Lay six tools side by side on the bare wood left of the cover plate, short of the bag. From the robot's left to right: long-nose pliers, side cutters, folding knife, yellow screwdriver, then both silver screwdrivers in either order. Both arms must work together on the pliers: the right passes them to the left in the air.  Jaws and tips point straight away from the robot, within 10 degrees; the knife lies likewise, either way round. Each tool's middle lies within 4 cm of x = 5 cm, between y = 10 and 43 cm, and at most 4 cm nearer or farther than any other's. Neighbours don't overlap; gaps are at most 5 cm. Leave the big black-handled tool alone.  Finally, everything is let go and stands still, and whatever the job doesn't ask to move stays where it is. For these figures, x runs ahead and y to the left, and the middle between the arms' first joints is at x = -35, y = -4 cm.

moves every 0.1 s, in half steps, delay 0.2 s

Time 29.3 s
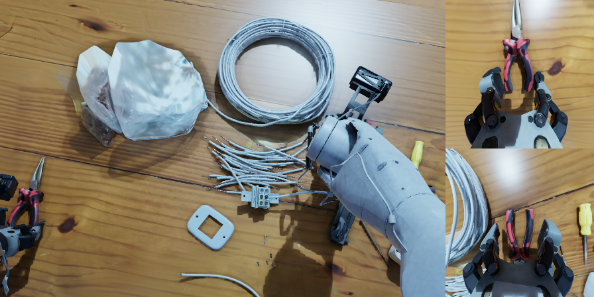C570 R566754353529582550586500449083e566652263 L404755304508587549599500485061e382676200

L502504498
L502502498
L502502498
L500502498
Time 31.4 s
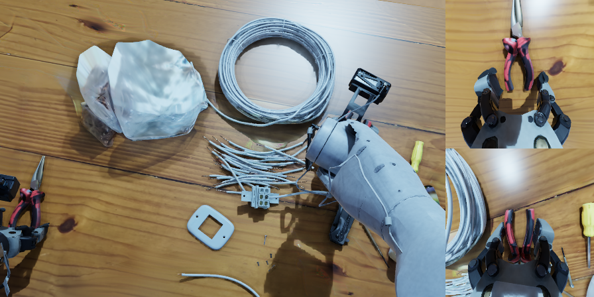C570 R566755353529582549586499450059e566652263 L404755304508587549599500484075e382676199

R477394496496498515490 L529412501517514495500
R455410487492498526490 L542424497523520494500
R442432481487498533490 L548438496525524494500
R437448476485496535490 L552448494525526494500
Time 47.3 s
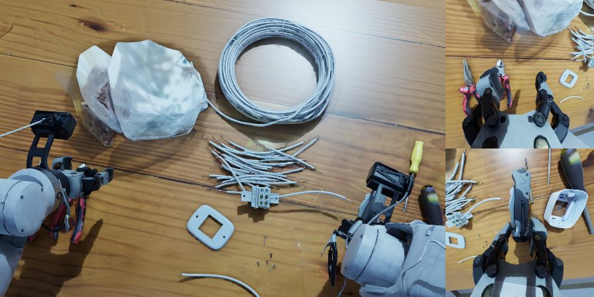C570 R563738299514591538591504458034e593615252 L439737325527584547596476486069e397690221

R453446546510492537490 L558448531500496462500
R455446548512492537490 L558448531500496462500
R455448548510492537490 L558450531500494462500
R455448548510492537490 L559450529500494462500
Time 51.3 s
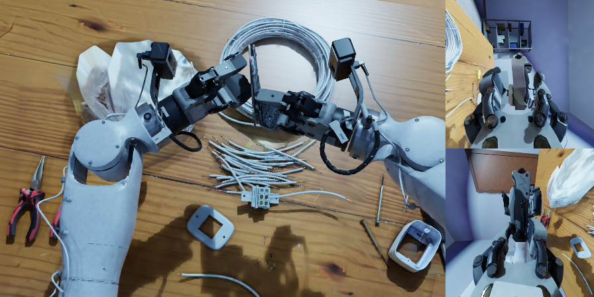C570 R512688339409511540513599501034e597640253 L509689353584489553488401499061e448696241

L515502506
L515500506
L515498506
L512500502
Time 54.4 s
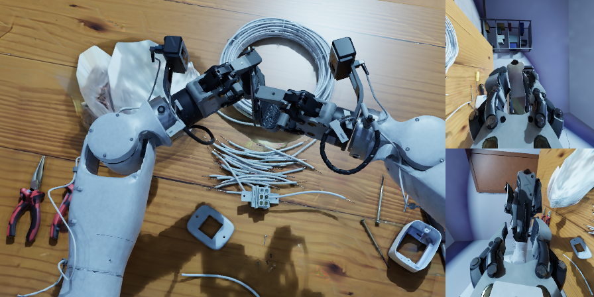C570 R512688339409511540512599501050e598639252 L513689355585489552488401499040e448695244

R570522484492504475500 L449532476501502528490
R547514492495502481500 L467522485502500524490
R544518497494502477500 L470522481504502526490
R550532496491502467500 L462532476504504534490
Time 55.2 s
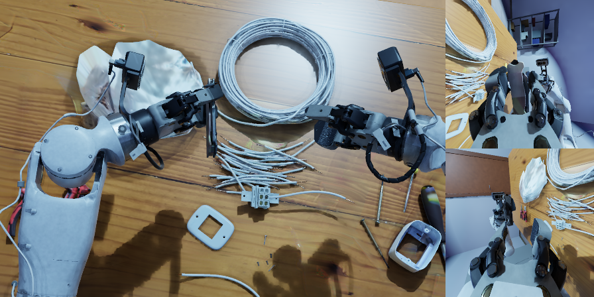C570 R535697334420544540544589490050e606628245 L496700345585520550524403497040e432698236

R556532497492504463500 L455536473504504538490
R556532497490504463500 L455536473504504538490
R556534497490502463500 L453536471502502538490
R557532499490502463500 L455536471502504536490
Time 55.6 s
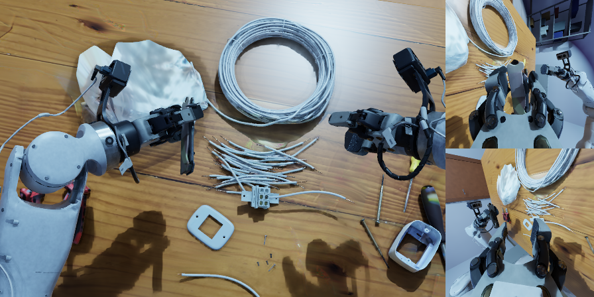C570 R547705334436567538566573482050e605621245 L486708340577541548550414494040e422698234

R559534499490504461500 L455536471502504536490
R559532499492504461500 L453538473502504538490
R559532499492502463500 L455536473504504538490
R561532500490502463500 L455536473502504536490
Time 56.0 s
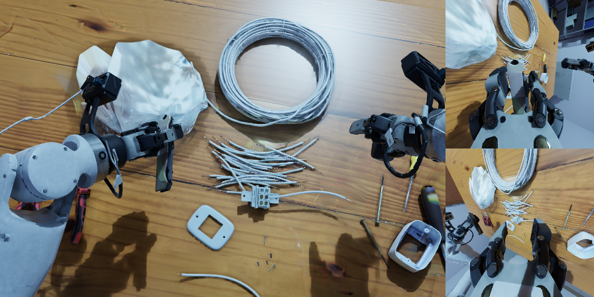C570 R559712333458584533582551475050e600616247 L476716335564560548572431492040e413696231

R561534498490504463500 L455536471502504536490
R559534499490504463500e471504521 L453536473502504538490
R560536496490504461500 L455538471502504538490
R556536497490504463500 L455536471502504538490
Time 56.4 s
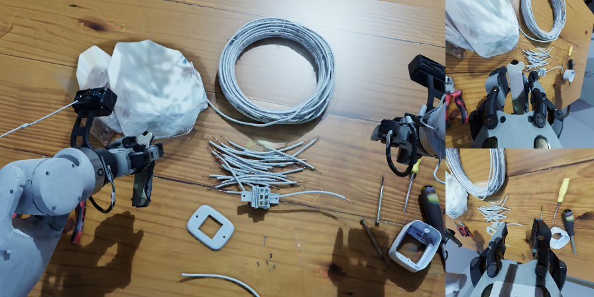C570 R572719332483594528592525470050e594615251 L466724330546575548588453489040e404693230

R556536497488502463500 L455538471502504536490
R560536496488502461500 L455536473502504536490
R558538497490502461500 L455544471502504536490
R552536496491502467500 L459544474501504532490
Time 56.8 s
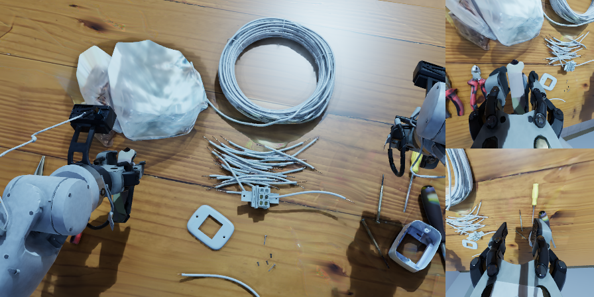C570 R584725332510597520594497467050e587617256 L456731324525584549597479486040e398690228

R534524496492502479500 L473532482499502520490
R518528499496502488500 L485530492500502510490
R510534500499500494500 L488536498
R508536497499500494500 L489538498
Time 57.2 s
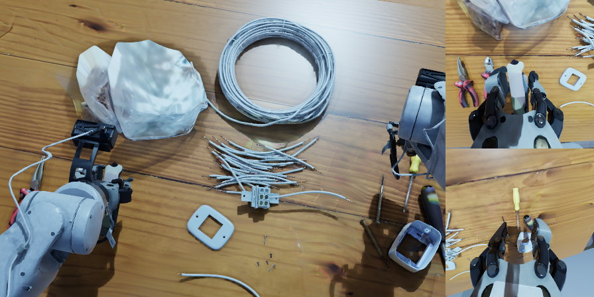C570 R593731331529595515591478466050e580623260 L449739321510586549599498484040e395687227

R506528499 L491530497
R504522499 L494524499
R506518499500500498500 L494520499
R504516499 L496516499
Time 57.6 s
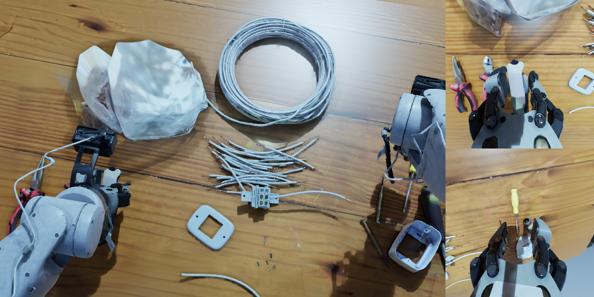C570 R594737331531594514591475466050e578628262 L448745320509586550599499484040e395688226

R504516501499500496500 L496514499
R504516501 L496514499500500502490
R502516500 L496516499
R502510500 L498512500
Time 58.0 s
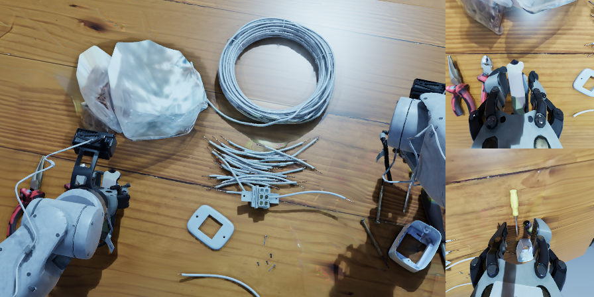C570 R594741331533594514590474466050e578631262 L447748320509586550599499484040e395688225

R502504500 L498506500
hold
hold
hold
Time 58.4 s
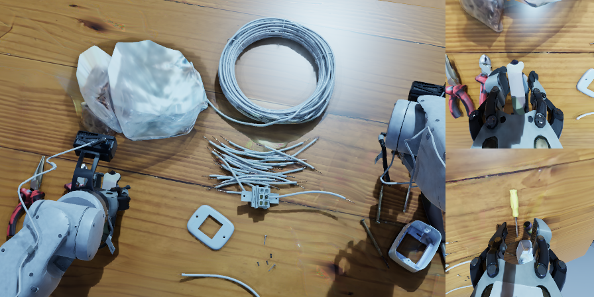C570 R595742331533593514590473466050e577633262 L447750320508587549599500484040e396689225

R502518500500494498478 L498508500
R502536500500490498478 L498518500
R499530496498494500486 L500514498
R500524498 L500512498
R500524502 L500512500
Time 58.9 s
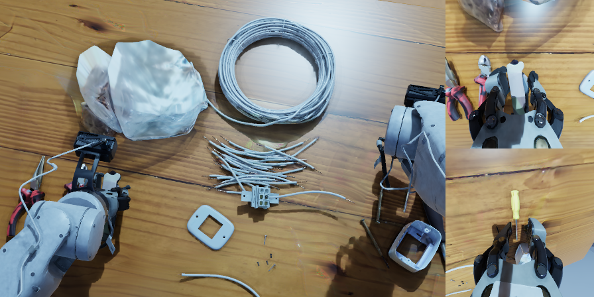C570 R595746331533593515591473469029e577635262 L446751320508586550599500484040e396689225

R500528498 L500514498
R498522500 L500510498
R498516502 L500508498
R500516500 L500508500
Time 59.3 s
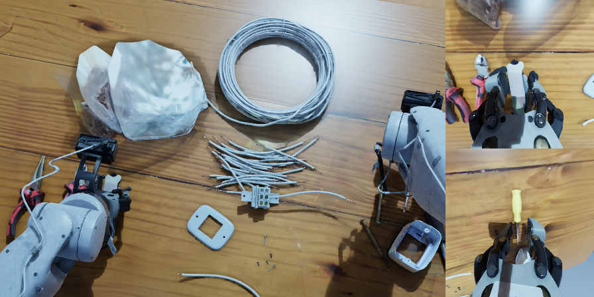C570 R595751331533593515591473470028e576640263 L446754320508586550599500484040e397690224

R500516498 L500508500
R500516498 L500508500
R498512500 L500506500
R498506500
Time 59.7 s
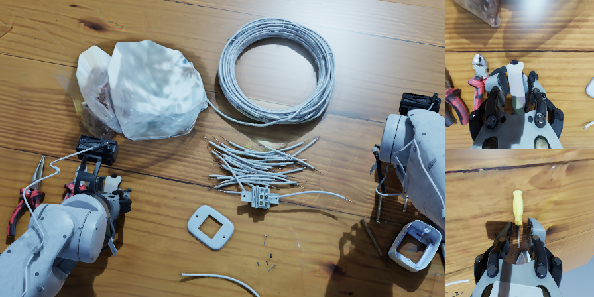C570 R595753331533593515591473470028e575642263 L446755320508586550599500484040e397690224

hold
hold
hold
R500500500500500500472 L500502498498498500516
R500502500500500500472 L500502498498498500516
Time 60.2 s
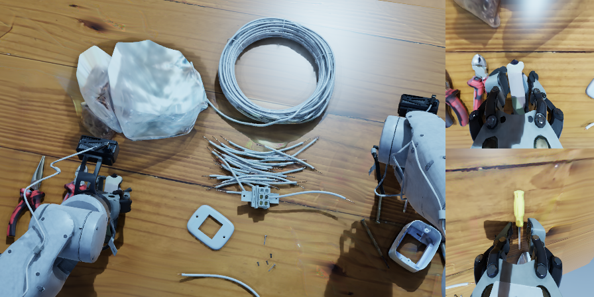C570 R595755331533593515591473470028e575644263 L446755320508586550599500484040e397690224

R500502500500500500485 L500502498500500500514
R500500500500500500487
R500500498500500500487
R500500498500500500487
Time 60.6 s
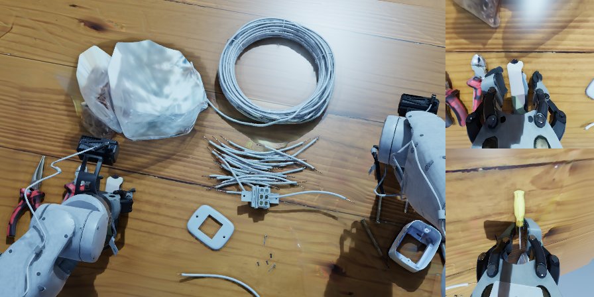C570 R595755331533593515591473470013e575644263 L447756320508586550599500484054e398690224

hold
R500476500 L498472498
R500450500 L498444498
R494418503499502504490 L515418508511506494500
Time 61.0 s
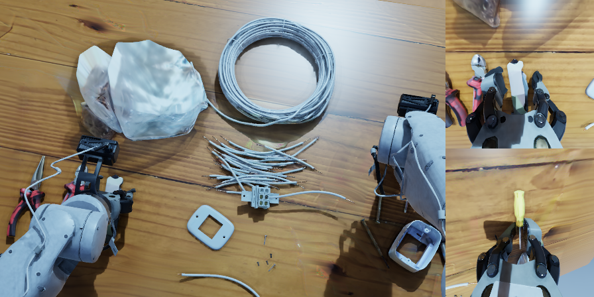C570 R595754331533593515591473470013e575642262 L446755320508587549599500484054e397690224

R488402500497506509490 L532412507520514487500
R471414497495510517490 L540434499525520482500
R456434491492514526490 L542454497527520481500
R451448488490514528490 L543466491525520482500
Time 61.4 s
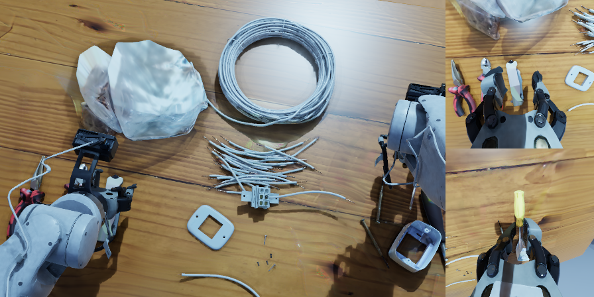C570 R592740329528595510592476468013e578630262 L450741320517582555597496477054e393687222

R453450487490514528490 L541464493527520481500
R452450490490514528490 L539462494527520481500
R452450492490514528490 L541464493525520482500
R452450492491516530490 L541464493527520481500
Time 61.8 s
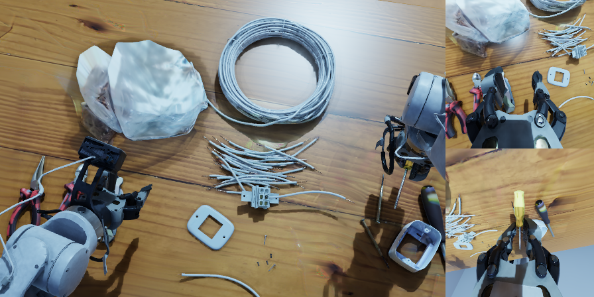C570 R583731325512599501592489461013e580624260 L459735319534568565592490462054e390686214

R454452489491516530490 L541464493527520481500
R456452489490516528490 L537468494525520482500
R454450489490514528490 L538466496525520482500
R454450491490514528490 L540468495526520484500
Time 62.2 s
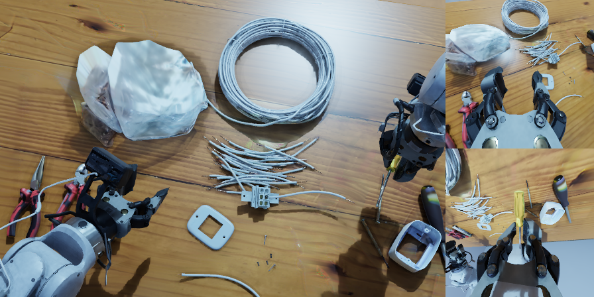C570 R572721321487599491587507451013e583621259 L469726317555545570582486444054e389685209

R454452491488516528490 L543468493525520482500
R454452489488516528490 L544464495527520481500
R455452487490516528490 L542464495527520481500
R453452485490516528490 L544464495525522482500
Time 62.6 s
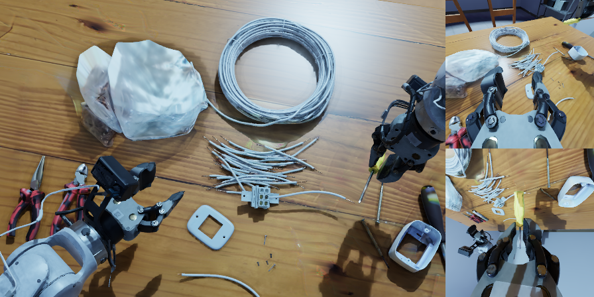C570 R561712318466593484578519440013e586620257 L478719315571523567570488430054e390685209

R451452486488514528490 L544466497525522482500
R451452486488514528490 L542464499527520481500
R453452485488514528490 L544464497527520479500
R453452483488514528490 L544462497527520479500
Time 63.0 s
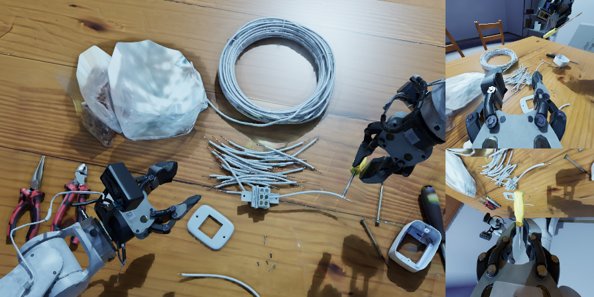C570 R551703315446582482566528430013e590619255 L487712313582501557557495418054e393688214

R451452486488514528490 L544464497527520481500
R453452485488514528490 L544462497527520481500
R453452485488514528490 L544462497525522482500
R453452483488516528490 L544462497525522482500
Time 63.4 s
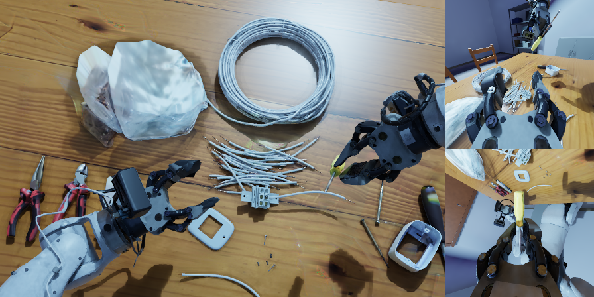C570 R542694311430569481554533422013e594619253 L494706312588481544545504411054e399692221

R453450483488514528490 L544462499527520481500
R474470488495508517490 L529476501516512489500
R476474492496508515490 L525478502514510490500
R470468491493510517490e507488491 L526474496518514487500
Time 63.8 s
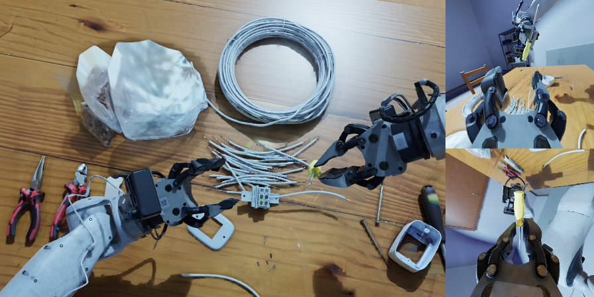C570 R532685308415551484537535414013e600619249 L504699310590462523531517407054e408694233

R470468489493508517490e501486494 L530474499516514489500
R487486494497502507490 L517484503509506494500
R489488496497502507490 L514486502507506495500
R485484496497506509490 L514484498509508492500
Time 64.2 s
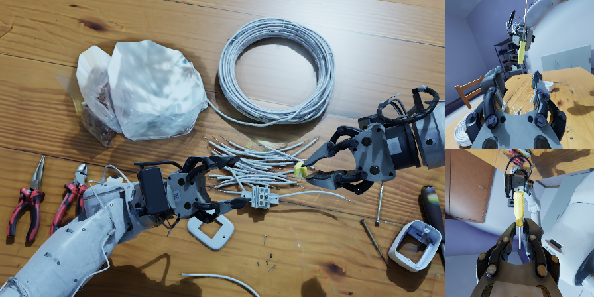C570 R526679306409540487528534410013e601618247 L508695309588454512525524406054e414693240

R485484494497504509490 L516482499509506492500
R489484496497502507490e496488499 L514486500509504494500
R489486498497504507490e494486499 L512488498507506495500
R489490496499504504490 L510488500507506495500
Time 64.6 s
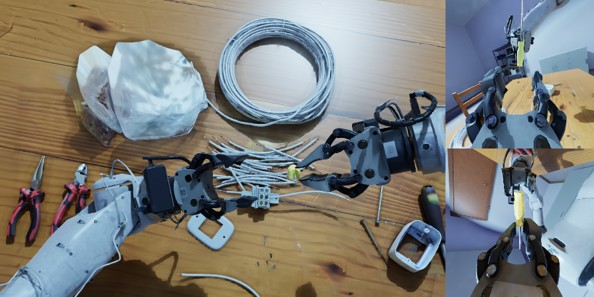C570 R524677305407535489524533409013e602618246 L511693309586450505522528407054e417693244

R489490496499502504490 L510488500508504497500
R491488497499502506490 L510488500508504497500
R496492499 L506490499
L504494501
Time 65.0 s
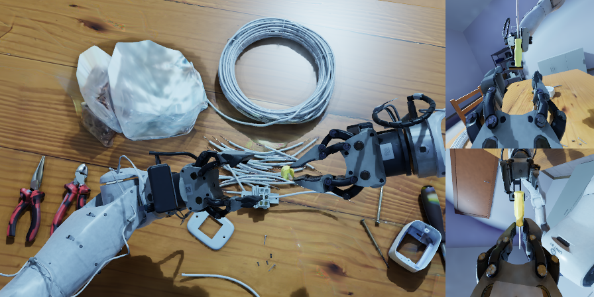C570 R522675304406532490521533408013e602616246 L512692309585448501520531407054e420692247

L502494500
L502494500
L502494500
L502494500
L502494500
L502496500
hold
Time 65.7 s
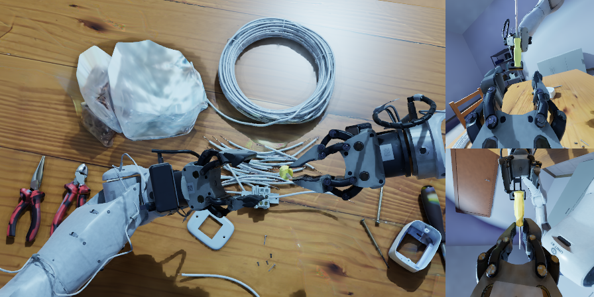C570 R521674304405530491519533408013e602616246 L513691308585447499519533408054e421692248

hold
hold
hold
L514490500500500500488
L531480501500500500488
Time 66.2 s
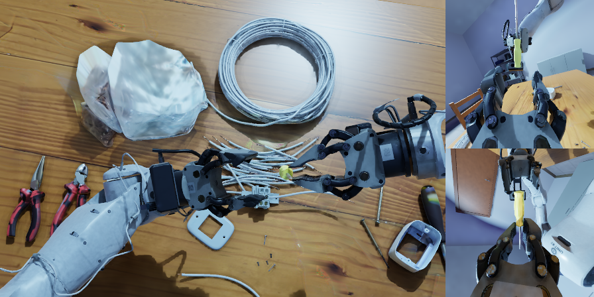C570 R521674304405530491519533408013e602616246 L513691308585447499519533408054e422692248

L549466500500500498492
L559458500
L536470500
L508488501
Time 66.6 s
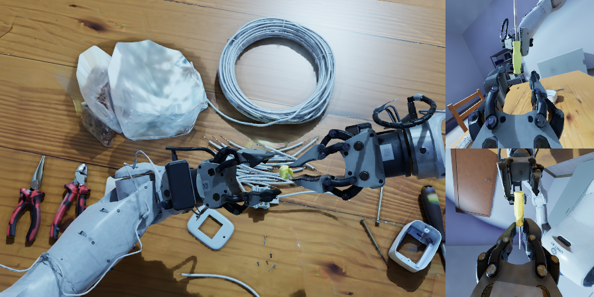C570 R521674304405530491519533408013e602616246 L521687308585447499519533408043e424692248

L496500503
L496500503
L496500503
hold
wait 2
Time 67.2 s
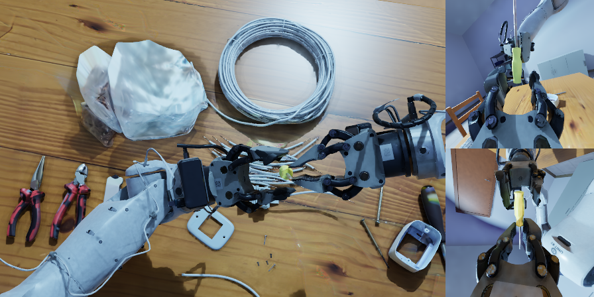C570 R521674304405530491519533408013e602616246 L524684308585447498519533408043e426692249

hold
L500500500500500500460
L500500500500500500460
L500500500500500500470
L502500500500500500484
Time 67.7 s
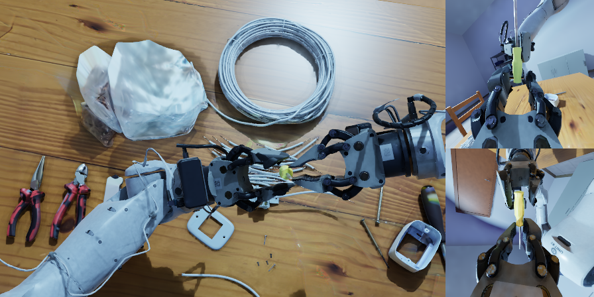C570 R521674304405530491519533408013e602616246 L524684308585447499519533408023e426692249

L502500500500500500484
L500500500500500500484
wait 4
R500500502500500500518
R500500502500500500518
R500500500500500500514
hold
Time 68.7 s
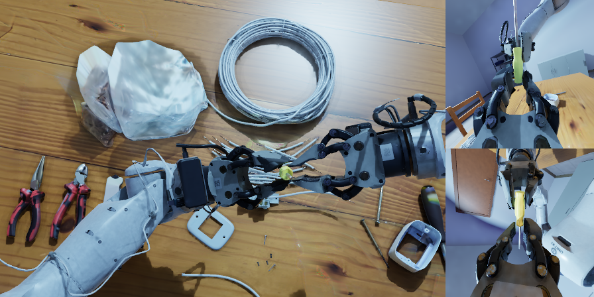C570 R521674304405530491519533408015e602616246 L524684308585447499519533408016e425692249

hold
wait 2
R520494501 L478516500498498500490
R541488503 L455530499496498503490
R561500512505498491500 L449538498486488510490
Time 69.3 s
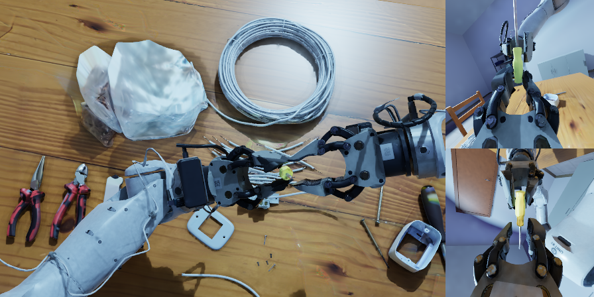C570 R522674304405529490520533408029e602616245 L523684308584446499519533408016e424692248

R567514513510494484500 L457532497476482516490
R553526512513492480500 L459530486474482516490
R536536510515490477500 L459528486476480516490
R528538508515488477500 L459528486476478516490
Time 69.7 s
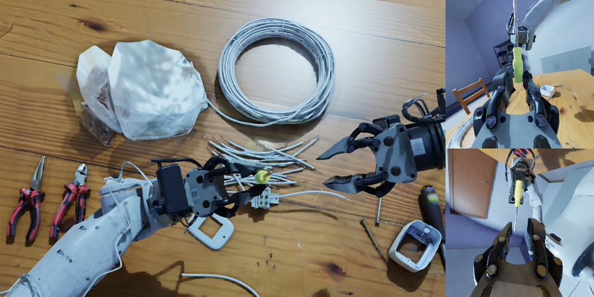C570 R533675305408537488526535410029e603616245 L514692308588455513526523406016e415694239

R530540509516488477500 L461528486474480516490
R532540507516488477500 L461526486474480516490
R530538507515488477500 L462526488475480518490
R530538509515488477500 L462528488475480518490
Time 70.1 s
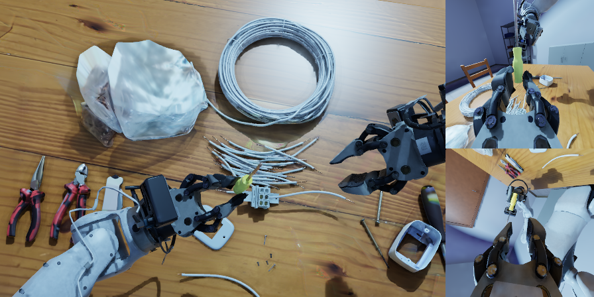C570 R539683307417553485540540418029e600615247 L507698307590471534538510408016e404694224

R530540509515488477500 L460526488476480516490
R532540509515488477500 L462526488476480516490
R532540507516488477500 L462528488474480516490
R532540507516488475500 L462528488474480516490
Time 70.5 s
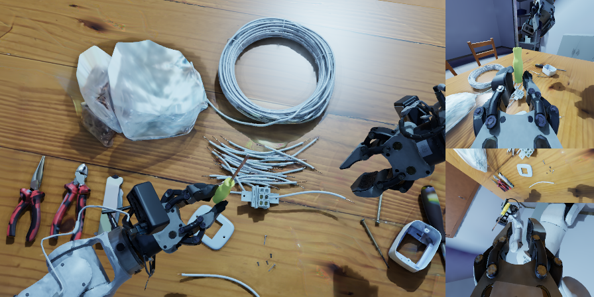C570 R545691308428567485554541426029e598614248 L499705305586491551551499414016e397691212

R529538505515488477500 L462528488475480518490
R529538505515488477500 L462526488477480518490
R531540505515488477500 L464524488476480516490
R529538503515488477500 L464526488474480516490
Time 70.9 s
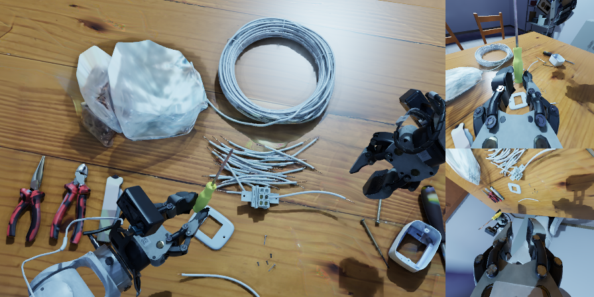C570 R552700310442580488567539437029e596612249 L491712303576513563564491424016e392687204

R529540503515488477500 L464526490474480516490
R529538503515488477500 L462524490476480516490
R529538505515488477500 L464524490476480516490
R529538505515486477500e500502500 L464526490474480516490
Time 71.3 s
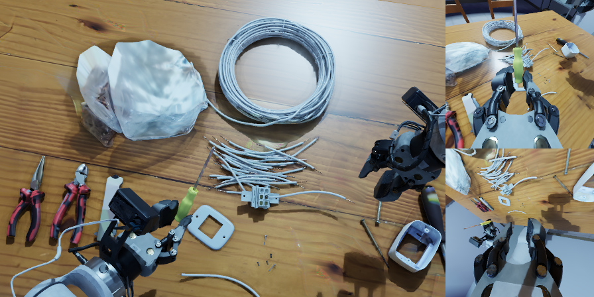C570 R558708311457590493578533447029e595611249 L482718301563536569577487437016e391684199

R529540503514486475500e500502500 L464524492476480516490
R525540502513488478500 L464522492477480518490
R527540502513488478500 L466524491477480518490
R529540503515488477500 L470522493476480516490
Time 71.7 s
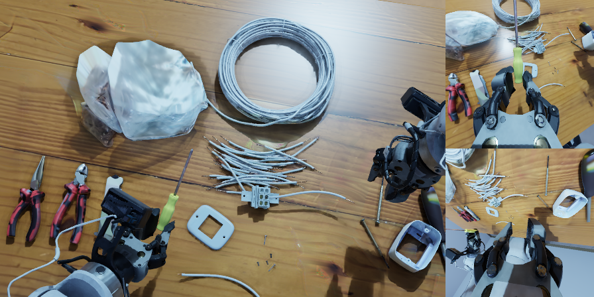C570 R564716313473596501588524458029e594610249 L474725299546557569587487452016e391685197

R529542501515488477500 L468524491476480516490
R529542501513486478500 L468522493478480516490
R528542499513486478500 L468524493476480516490
R528546499513488478500 L468532493476482516490
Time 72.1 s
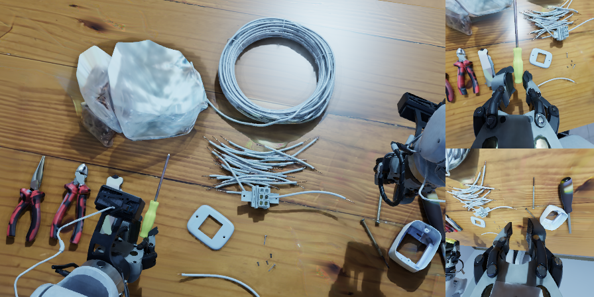C570 R570724315489599510594513468029e593610250 L466731296527574562595492469016e394687201

R528550499513488478500 L467538495476482516490
R518534497506492487500 L481524497485488509490
R505530491 L492522503
R504530497 L492532503
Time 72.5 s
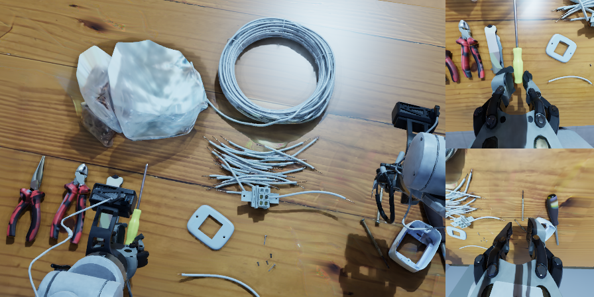C570 R576732316503598520597502478029e591612252 L459738294510586551598499482016e396690207

R504532499 L489538498
R504526499 L492530499498498502490
R502520500 L494524499
R502516500 L496518501
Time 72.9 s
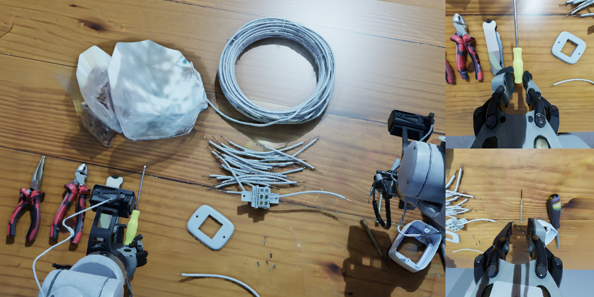C570 R576737315504598519598501478029e591616254 L457744295509586550599499483016e397691206

R502514502502500498500 L498516500
R502512502 L498516498
R502512500 L498516498
R502512500 L496516499
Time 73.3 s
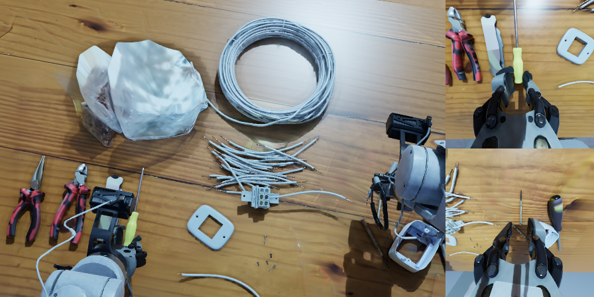C570 R576740315504598520598500478029e590618254 L456747295508586550599500484016e398691205

R500510500 L498510500
R500506502 L498504500
hold
hold
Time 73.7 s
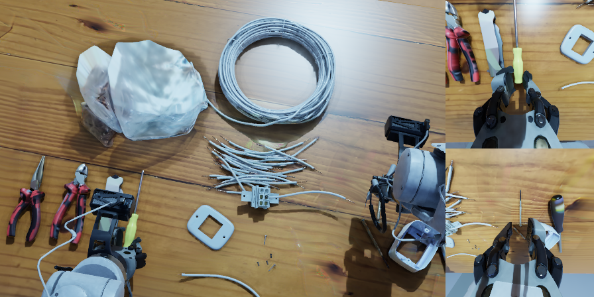C570 R577742315505598520598500478029e590619255 L456749294508586550599500484016e398691205

hold
hold
R500526498500500500483 L500506500
R500548498500500500483 L500510500
R499538494500500500490 L500508498
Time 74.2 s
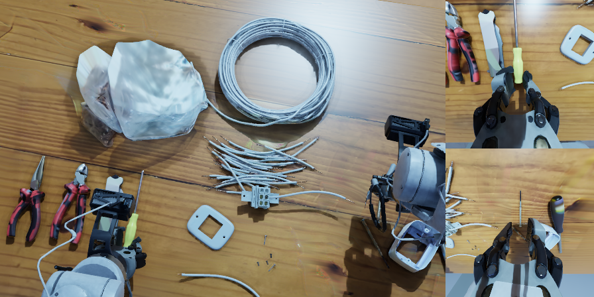C570 R577742315505598520598500478029e590619255 L456749295508586550599500484016e398691205

R500532498 L500506498
R500532500 L502508500
R500534498 L502508500
R500528500 L502508500
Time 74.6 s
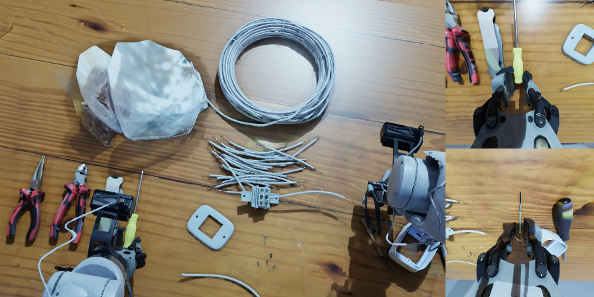C570 R577751315505598521598500478013e589626257 L456751295508586550599500484016e398691204

R500522500 L502506500
R500512500 L502504498
R500506500 L504506497
R500504502 L504512497
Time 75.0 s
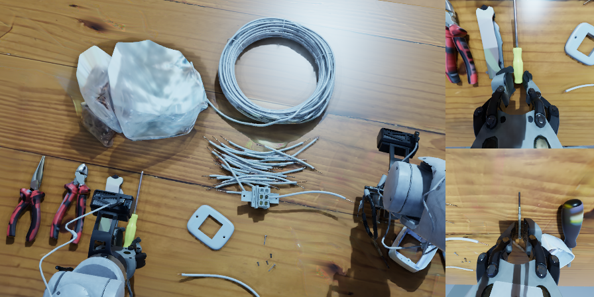C570 R577755315505598520598500478013e588630258 L455752295508586550599500484016e399691204

R500504500 L504512497
R498504500 L502514498
R498506502 L502514498
R500504502 L501512496
